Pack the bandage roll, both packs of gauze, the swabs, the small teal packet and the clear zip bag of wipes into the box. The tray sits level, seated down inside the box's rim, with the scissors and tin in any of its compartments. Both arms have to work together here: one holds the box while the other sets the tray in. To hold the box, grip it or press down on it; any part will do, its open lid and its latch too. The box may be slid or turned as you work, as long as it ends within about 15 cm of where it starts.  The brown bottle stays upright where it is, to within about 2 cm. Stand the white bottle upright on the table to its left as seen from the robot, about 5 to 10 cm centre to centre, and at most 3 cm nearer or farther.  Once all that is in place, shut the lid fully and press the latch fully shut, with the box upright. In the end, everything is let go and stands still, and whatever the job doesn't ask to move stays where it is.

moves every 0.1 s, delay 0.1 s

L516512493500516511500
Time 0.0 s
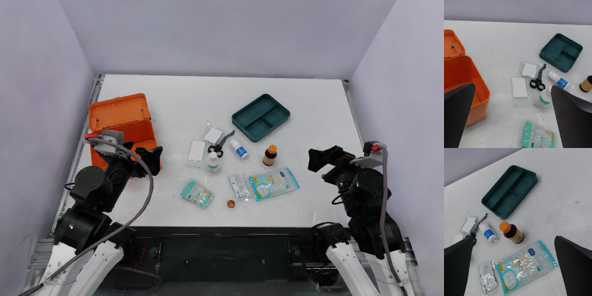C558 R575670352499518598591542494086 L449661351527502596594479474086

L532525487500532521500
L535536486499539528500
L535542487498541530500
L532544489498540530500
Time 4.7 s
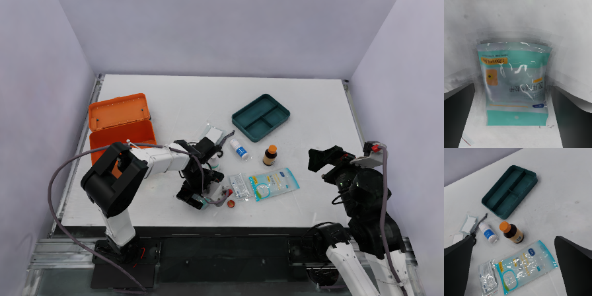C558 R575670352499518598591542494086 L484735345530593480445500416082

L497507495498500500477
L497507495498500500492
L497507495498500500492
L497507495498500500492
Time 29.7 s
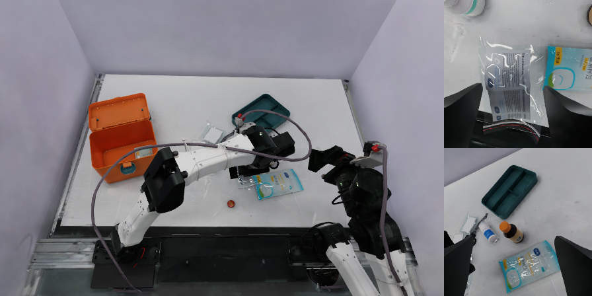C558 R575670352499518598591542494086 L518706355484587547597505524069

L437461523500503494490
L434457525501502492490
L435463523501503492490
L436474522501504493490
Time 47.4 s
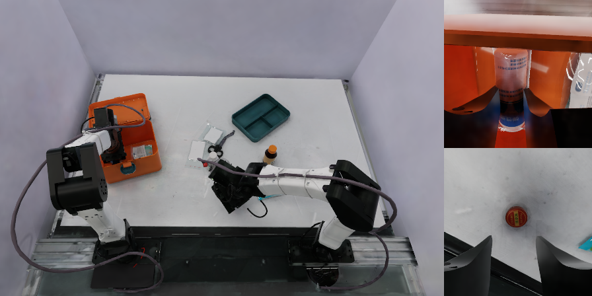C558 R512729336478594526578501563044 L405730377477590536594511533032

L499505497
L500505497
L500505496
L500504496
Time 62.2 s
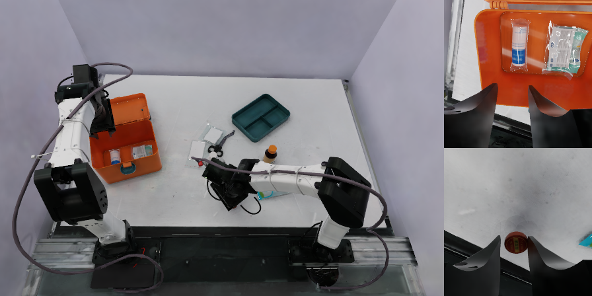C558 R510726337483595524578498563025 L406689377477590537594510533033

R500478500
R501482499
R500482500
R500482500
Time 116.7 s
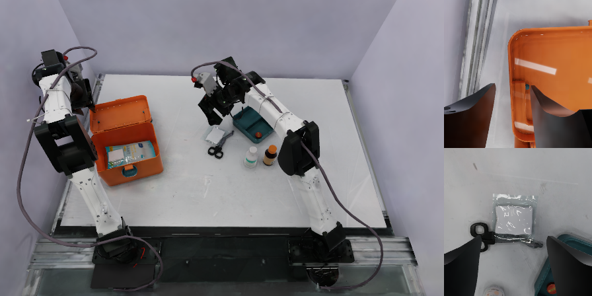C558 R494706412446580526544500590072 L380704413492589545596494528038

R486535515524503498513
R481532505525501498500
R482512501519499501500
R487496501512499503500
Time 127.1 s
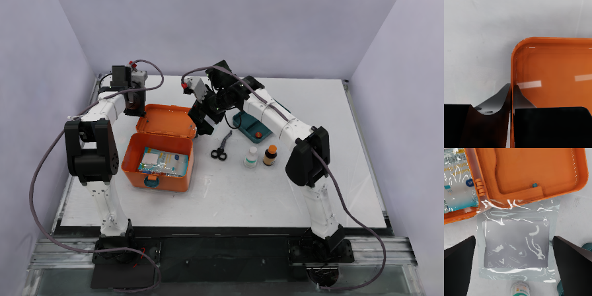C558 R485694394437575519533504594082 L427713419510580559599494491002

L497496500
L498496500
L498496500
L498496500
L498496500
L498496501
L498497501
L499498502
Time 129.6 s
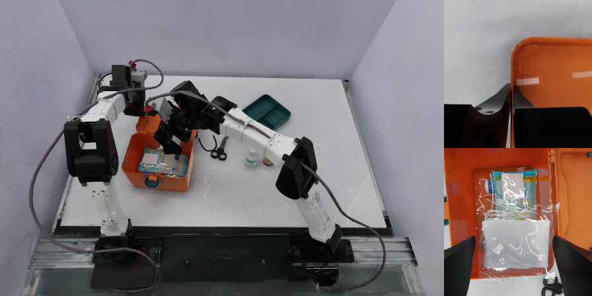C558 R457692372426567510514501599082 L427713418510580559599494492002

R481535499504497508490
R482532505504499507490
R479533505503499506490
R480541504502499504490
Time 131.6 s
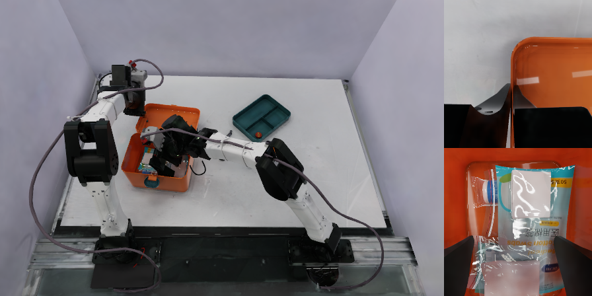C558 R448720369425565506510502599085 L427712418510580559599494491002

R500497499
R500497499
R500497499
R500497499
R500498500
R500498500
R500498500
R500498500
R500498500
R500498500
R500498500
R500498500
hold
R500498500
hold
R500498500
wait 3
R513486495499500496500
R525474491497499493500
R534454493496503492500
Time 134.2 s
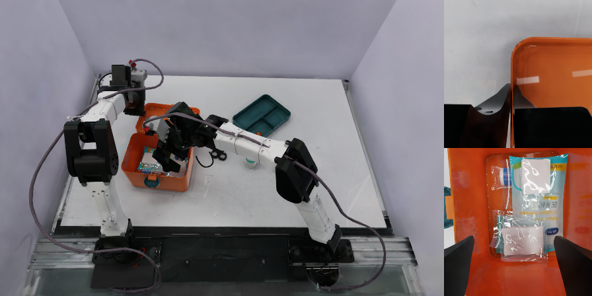C558 R457701366429570509517506598085 L427712419510580559599494491002

R543473527493547494460
R561498528491546492471
R571510531490545492500
R580520533489546490500
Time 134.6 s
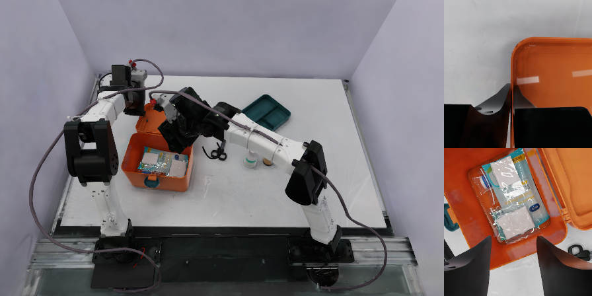C558 R466688371438572530553511584045 L427712419510580559599494491002

R582523533489546490500
R578524531490546490500
R576525528490547490500
R566531527490548491500
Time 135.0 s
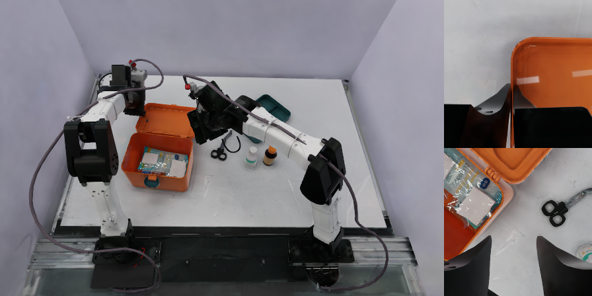C558 R491693382462581544586513549045 L427712419510580559599494491002

R559538525490549491500
R544552522490549490500
R533567520488549488500
R517583519487545487500
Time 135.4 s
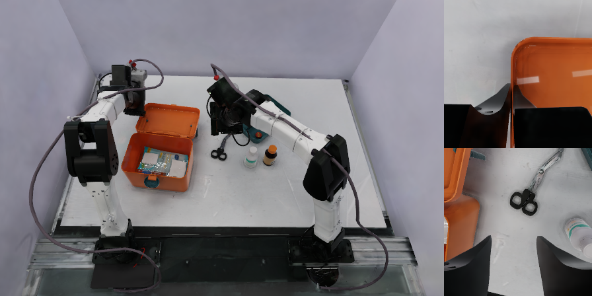C558 R502698388482585549598514512045 L427712419510580559599494491002

R507585520488541487500
R503570518493528489500
R501555516496517491500
R505534510499508492500
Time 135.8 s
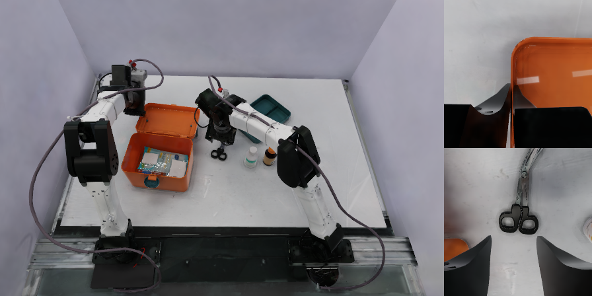C558 R501720393504592539597505478045 L427712419510580559599494491002

R507520508501505493500
R509513505501503493500
R510512505501503493500
R510512505501502493500
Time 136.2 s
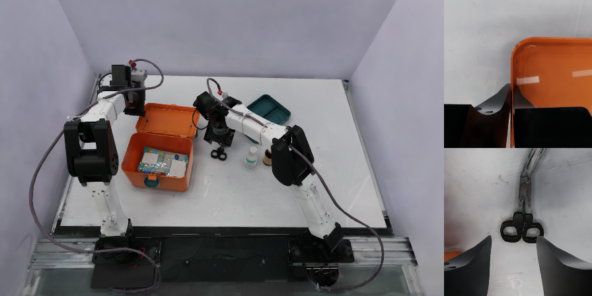C558 R501724394506592538597505474045 L427712419510580559599494491002

R510512505501502493500
R509513503500502493500
R508512501499501494500
R505508499499501496500
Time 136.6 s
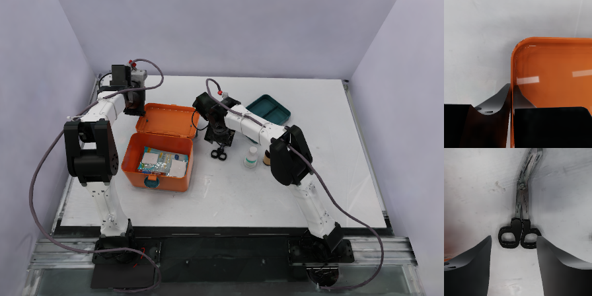C558 R502726395510591539596501473045 L427712419510580559599494491002

R503502499
R501497500
R500497500
R499497500
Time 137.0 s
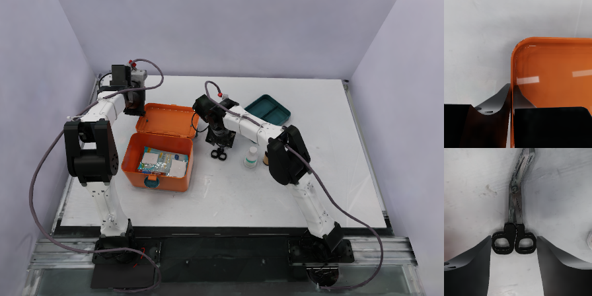C558 R503728395513591539596498472045 L427712419510580559599494491002

R498497500
R498498500
R499498500
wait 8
R497504505501499503500
R494508510501499504500
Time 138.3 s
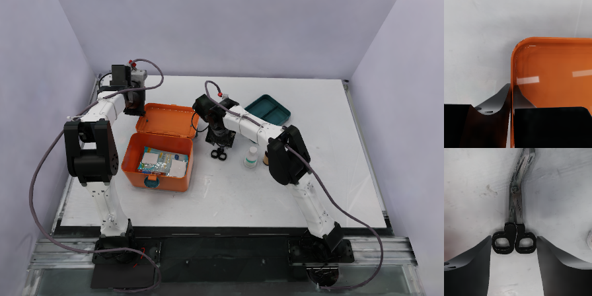C558 R503728395513591539596498472045 L427712419510580559599494491002

R495515510501499504500
R498520508
R502524504499500500500
R504525499497499499500
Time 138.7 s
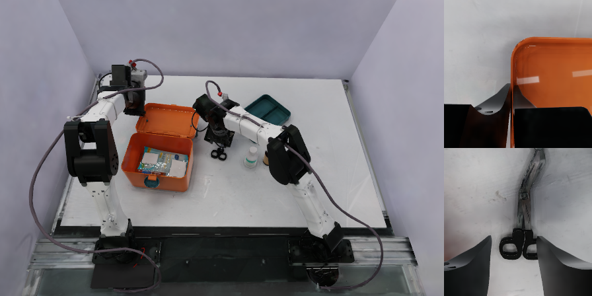C558 R502729397510591541596502472045 L427712419510580559599494491002

R503519499497499499500
R504518499497499498500
R504516498497499498500
R504515499497499498500
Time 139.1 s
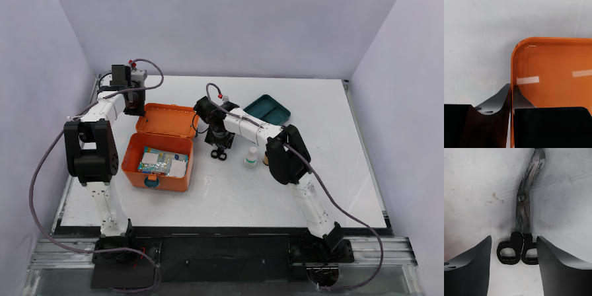C558 R502731397510591541596502472045 L427712419510580559599494491002

R504515499497499498500
R504515499497499498500
R504515499497499498462
R504515499497499498462
R504513498497499498474
R503508498
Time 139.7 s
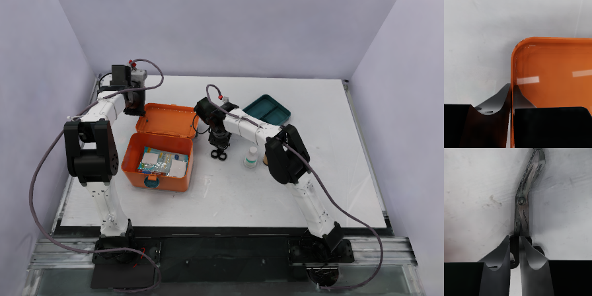C558 R502733397510591539596501472005 L427712419510580559599494491002

R502506498
R502506498
R502505497
R506498493497500497500
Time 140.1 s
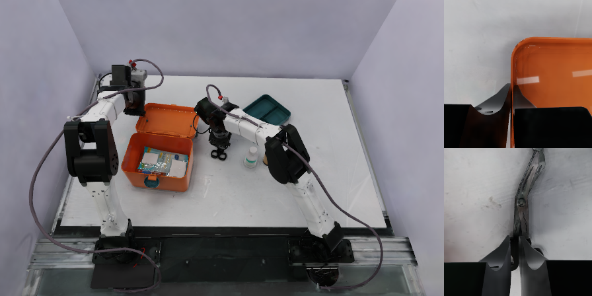C558 R502733397510591539596501473005 L427712419510580559599494491002

R510491488495500495500
R511477487494500495500
R511462487494500495500
R502451497499500499500
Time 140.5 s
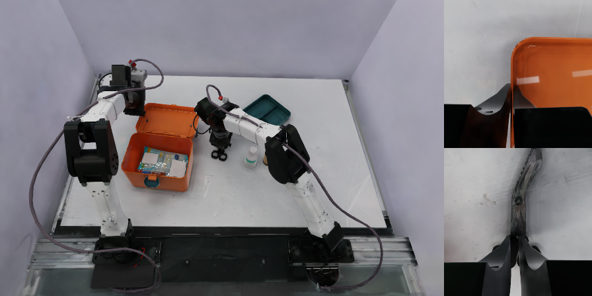C558 R504733395513592536596497473005 L427712419510580559599494491002

R493443509505500504500
R493454509506500504500
R497468505504501503500
R501481500
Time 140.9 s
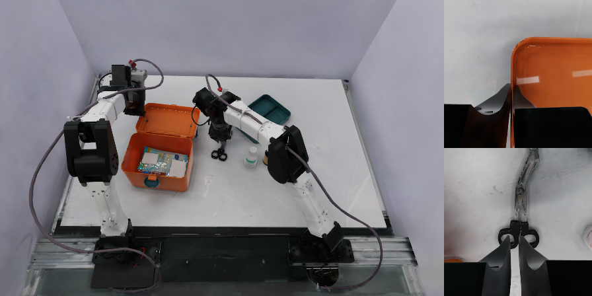C558 R502722397511592538596499473005 L427712419510580559599494491002

R501483500
R499483502503501502500
R498483503503501502500
R498483503503501502500
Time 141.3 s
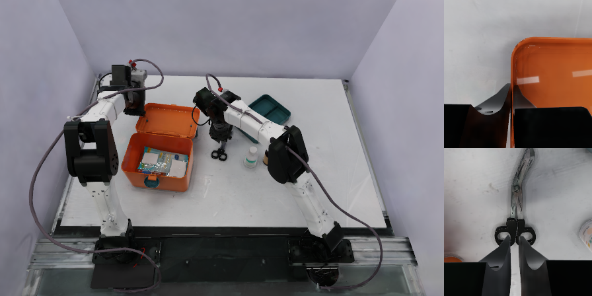C558 R504722396512593536596497473005 L427712419510580559599494491002

R498484503503501502500
R499489502
R500493501
R500493501
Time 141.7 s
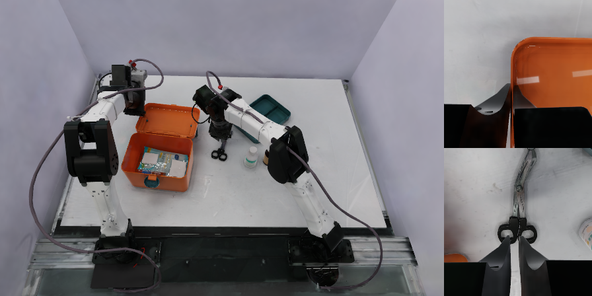C558 R503720396512592537596499473005 L427712419510580559599494491002

R499493501
R499493502
R499494502
R499494502
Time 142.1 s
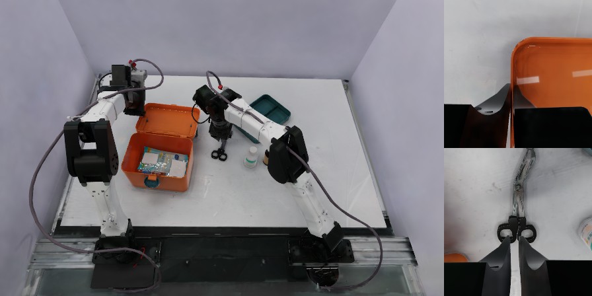C558 R503720396511592537596499473005 L427712419510580559599494491002

R500496501
R500496501
R500496501
R500498501
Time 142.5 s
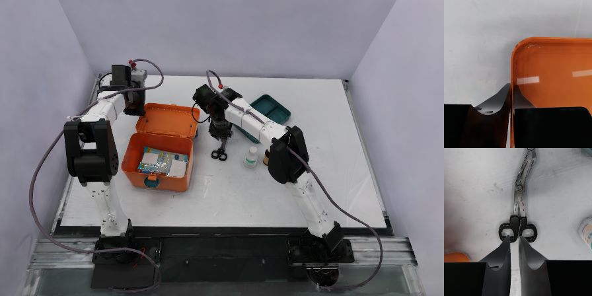C558 R503719396511592537596500473005 L427712419510580559599494491002

hold
hold
hold
R495511506503499502539
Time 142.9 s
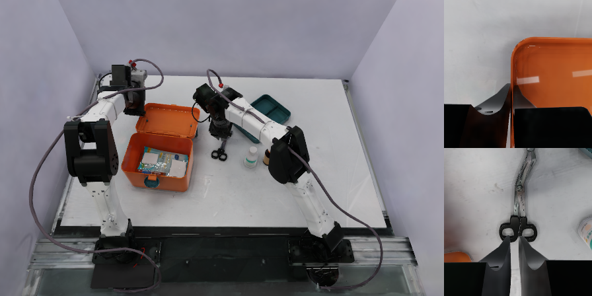C558 R503718397511592538596500473005 L427712419510580559599494491002

R490520513506499505539
R494533509505499504528
R499542505502499501500
R502537501
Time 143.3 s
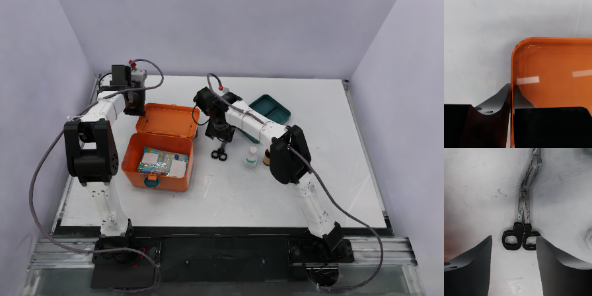C558 R502724397509591540596502473044 L427712419510580559599494491002

R502529499500499499500
R501523499
R501519499
R501518498499499499500
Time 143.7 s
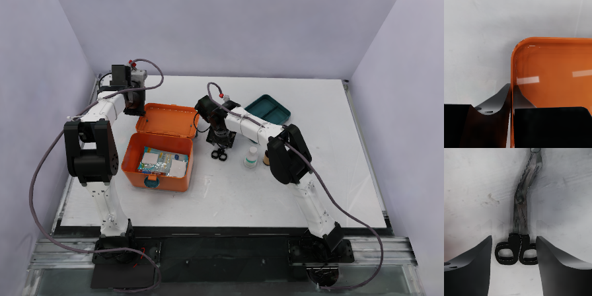C558 R503731397510591540596502472044 L427712419510580559599494491002

R503518495
R502514496
R502514496
R502510497
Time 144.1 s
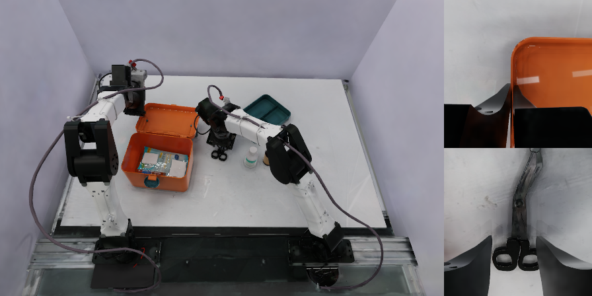C558 R504734396510591540596501472044 L427712419510580559599494491002

R501509497
R501509497
R501509497
R501508497
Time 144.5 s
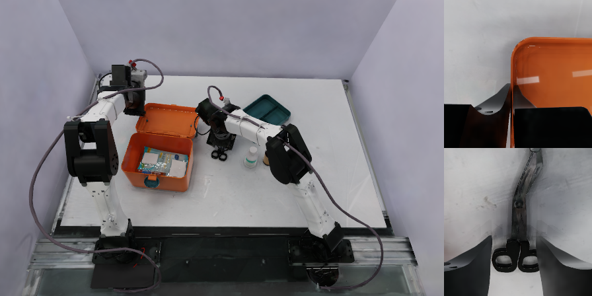C558 R504734396510591540596501472044 L427712419510580559599494491002

R501506497
R500505498
R500503498
R500503499
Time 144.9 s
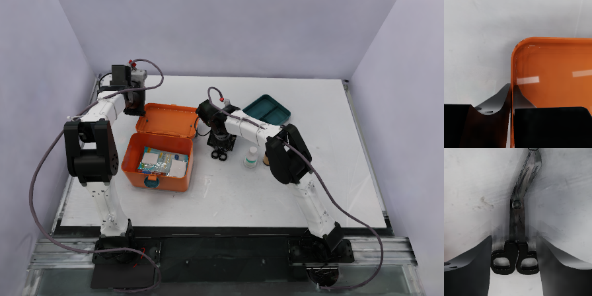C558 R504735396510591540596501473044 L427712419510580559599494491002

R500503499
R500503499
R500503499
R500503499
R501503499
R500502499
R500502499
R500502499
R501502499
R501502499
R500502499
R500502499
R500502499
R501502499
R500502496499500499495
R499501494499500499495
R499502494499500500492
R500502495499501500495
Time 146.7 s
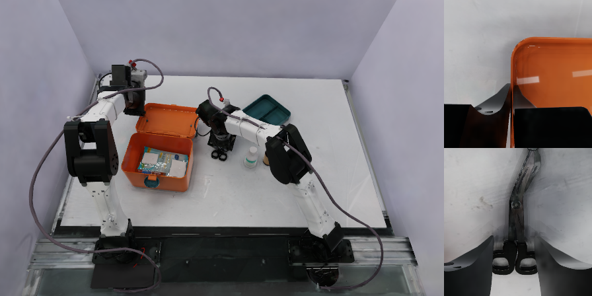C558 R504735396511591540596500473039 L427712419510580559599494491002

R499503496
R499505496
R499504496
R499504496
R499504496
R499504496
R499504496499501500473
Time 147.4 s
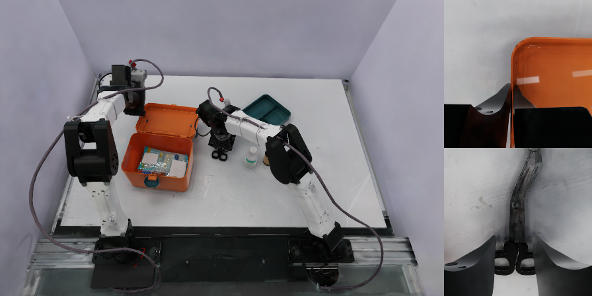C558 R504735396511591540596500473036 L427712419510580559599494491002

R499504496499501500473
R499504496499501500481
R498504496499501500493
R499504496499501500493
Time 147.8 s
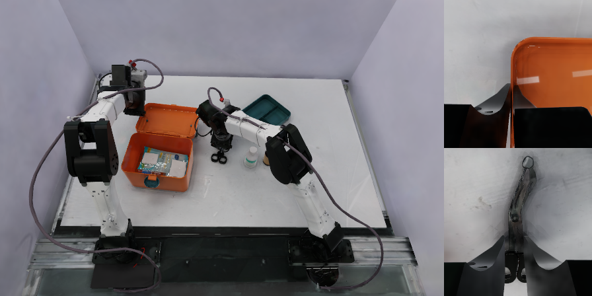C558 R504735396511591540596500473016 L427712419510580559599494491002

R499504496499501500493
R499504496
R498504496
R498504496
R498504496
R498504496
R499504496
R499504496
R499504496
R501500494498501499490
R503496492497501499490
R504490491496501498490
R506485490495501497490
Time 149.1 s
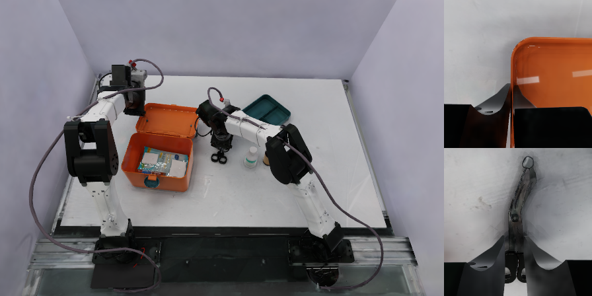C558 R504735396511591540596500473016 L427712419510580559599494491002

R506470490495501497490
R505456492496501498490
R496449503501501502490
R491450509505501505490
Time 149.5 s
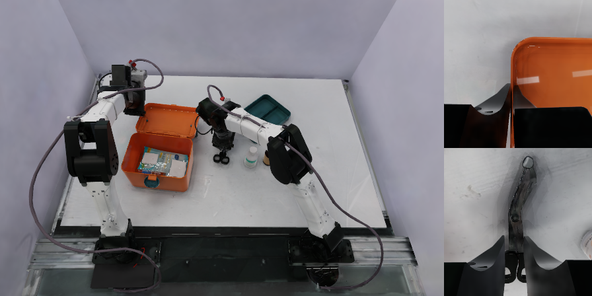C558 R506730393514592535596495473016 L427712419510580559599494491002

R493463507504501504490
R496474504503501503490
R498481502
R498483502
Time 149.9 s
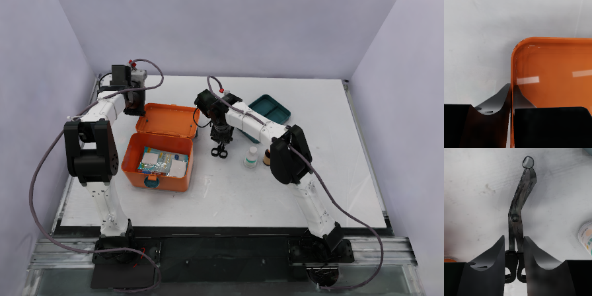C558 R505723395513592537596498473016 L427712419510580559599494491002

R497483503502501502490
R497483503502501502490
R497485503502501502490
R499492501
